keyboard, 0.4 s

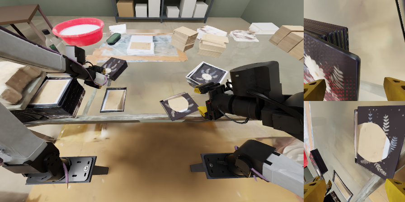R 193 322 239, -31 70 64, 30 71 -63, 67. L -296 421 466, 16 77 62, -28 63 -72, 67. Camera 461, 1 81 58, 100 -1 0

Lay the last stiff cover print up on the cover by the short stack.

L> d2 f3 w5 i14 q4 l2 x15
